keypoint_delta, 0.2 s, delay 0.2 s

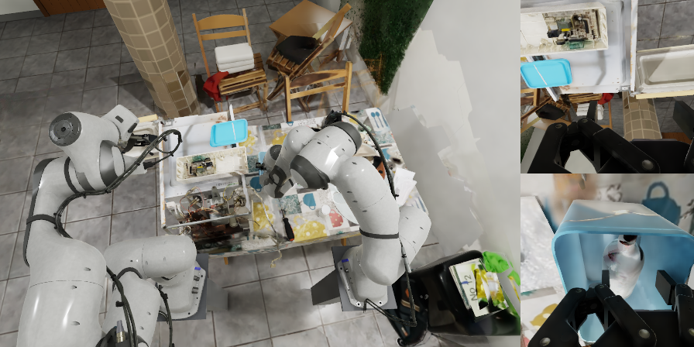R 18 1237 682, -11 95 30, -99 -12 0, 60. L -400 737 507, 0 87 49, -100 3 -6, 88. Camera 1330, -2 88 47, 100 2 0

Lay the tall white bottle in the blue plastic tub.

R505485493498500500507502499 L500500500496500500504500500
